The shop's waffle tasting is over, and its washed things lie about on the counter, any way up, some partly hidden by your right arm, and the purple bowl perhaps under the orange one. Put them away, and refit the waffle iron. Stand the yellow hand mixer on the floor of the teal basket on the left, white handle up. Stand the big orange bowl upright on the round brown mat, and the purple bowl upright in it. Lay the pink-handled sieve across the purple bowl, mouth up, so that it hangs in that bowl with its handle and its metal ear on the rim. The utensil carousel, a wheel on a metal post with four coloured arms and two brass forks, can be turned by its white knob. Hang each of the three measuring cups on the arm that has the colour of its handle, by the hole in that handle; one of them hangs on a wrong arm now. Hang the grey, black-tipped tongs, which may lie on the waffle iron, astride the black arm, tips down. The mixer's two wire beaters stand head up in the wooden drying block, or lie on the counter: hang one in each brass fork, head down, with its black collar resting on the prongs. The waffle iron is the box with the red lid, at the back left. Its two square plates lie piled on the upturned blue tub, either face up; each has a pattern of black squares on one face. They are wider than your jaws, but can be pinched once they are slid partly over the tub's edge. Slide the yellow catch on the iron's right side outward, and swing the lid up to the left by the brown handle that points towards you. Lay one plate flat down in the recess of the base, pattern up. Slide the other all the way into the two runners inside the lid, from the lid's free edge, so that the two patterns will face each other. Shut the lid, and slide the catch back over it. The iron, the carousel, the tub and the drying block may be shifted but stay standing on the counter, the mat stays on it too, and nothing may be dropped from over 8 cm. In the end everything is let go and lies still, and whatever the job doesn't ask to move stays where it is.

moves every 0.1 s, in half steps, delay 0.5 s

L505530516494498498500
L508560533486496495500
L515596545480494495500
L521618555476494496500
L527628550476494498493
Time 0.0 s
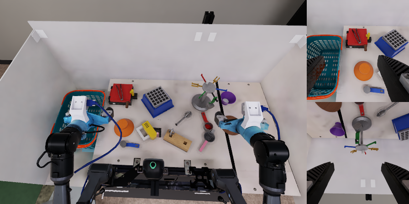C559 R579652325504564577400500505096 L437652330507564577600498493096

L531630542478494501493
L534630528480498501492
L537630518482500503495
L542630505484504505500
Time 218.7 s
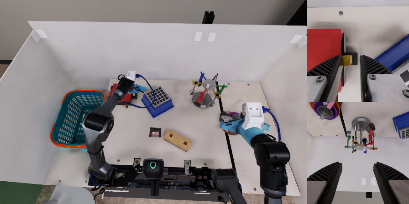C559 R579651324504562578400500505063 L467713395506589546600498491030

L512504505
L512504503
L512504503
L512504503
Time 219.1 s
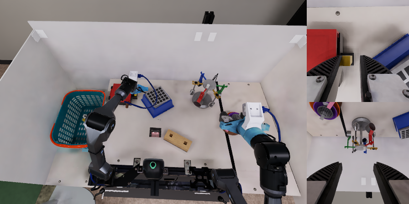C559 R579651324504562578400500505063 L469714395505589546600498492030

L510504503
L508502502
L506502500
L504502500
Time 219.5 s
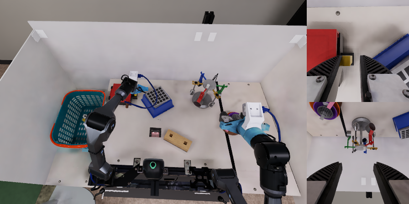C559 R579651324504562578400500505063 L470714395505589546600499492030

hold
hold
L492490503
L484480507500498498500
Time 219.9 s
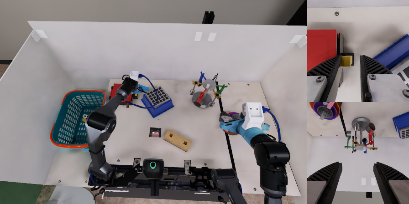C559 R579651324504562578400500505063 L470714396505589546600499492030

L474462496
L469444484504496500500
L458452461508494501500
L450468441510494503500
L443492426510494503507
L441504424512494505507
L443508420512496503509
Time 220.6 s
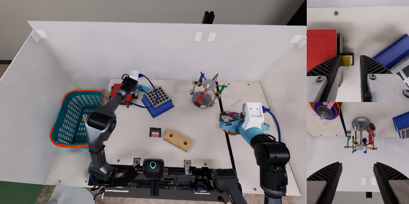C559 R579651324504562578400500505063 L470713396506589545600498491030

L447508419512498501506
L453510423512500501500
L456512429510500501500
L467504458508498501500
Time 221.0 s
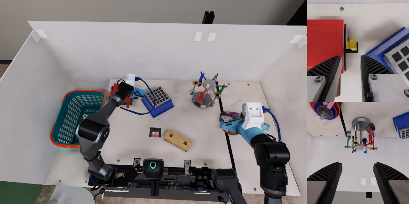C559 R579651324504562578400500505063 L466709385506587549600498492034

L473496482506498500500
L480490497
L480490501
L478492499
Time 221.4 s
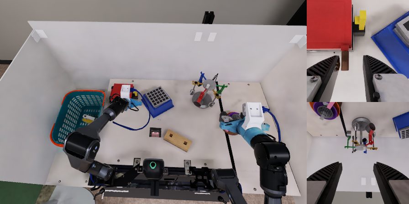C559 R579651324504562578400500505063 L461712371507584554600498491041

L476494498
L480496499
L484498499
L490500497
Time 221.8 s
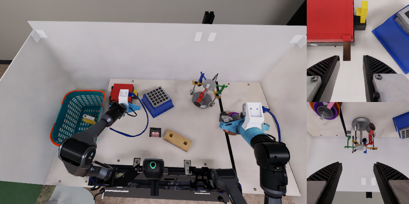C559 R579651324504562578400500505063 L460713368508583556599497490041

L494502498
L496502498
hold
hold
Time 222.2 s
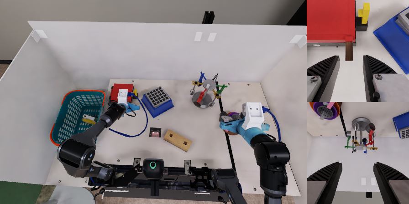C559 R579651324504562578400500505063 L459712367507582557600497491041

hold
hold
L499522516500498502500
L496544532
L498552536
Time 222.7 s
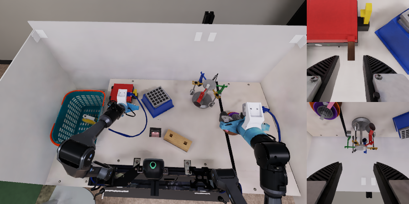C559 R579651324504562578400500505063 L458712367507582557600498491041

L502546534
L507526522
L507514514
L505504510502498498471
L505504508502498498471
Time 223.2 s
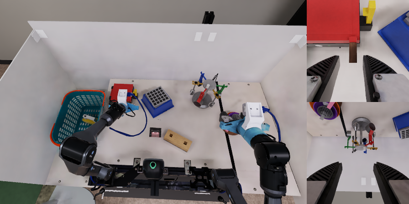C559 R579651324504562578400500505063 L457716369505583556600500492041

L506504506500500498483
L504504506
L504504506
L504502506
